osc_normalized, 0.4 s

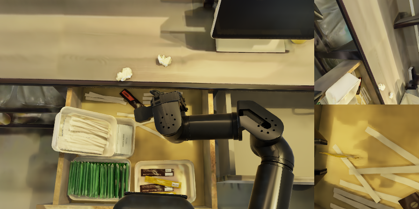R 426 -89 -102, 6 -26 -96, 98 20 1, 37. L 265 532 198, 70 -40 -59, -50 -86 -2, 105. Camera 143 -10 904, 31 1 -95, 2 -100 0

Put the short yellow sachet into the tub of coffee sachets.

[-0.012, -0.053, -0.273, 0.000, 0.000, 0.000, 0.28, 0.000, 0.000, 0.000, 0.000, 0.000, 0.000, -1.00]
